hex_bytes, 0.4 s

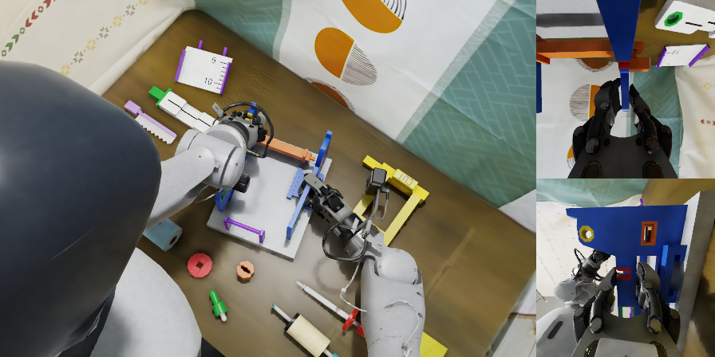R 80 1014 356, -63 0 78, 0 100 0, 33. L -35 975 478, 25 71 65, -93 -1 36, 11. Camera 1105, 0 94 33, 100 0 0

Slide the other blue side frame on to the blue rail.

8058067FC7F97F77FEFFF800800800800800800FFF
